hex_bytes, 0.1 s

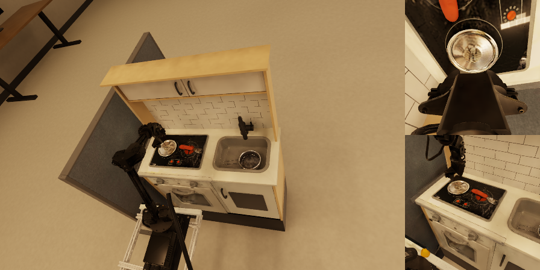R -494 846 697, -23 95 22, -52 7 -85, 39. Camera 980, -25 75 61, 95 32 0

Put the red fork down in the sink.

8077FB8038008008004B2
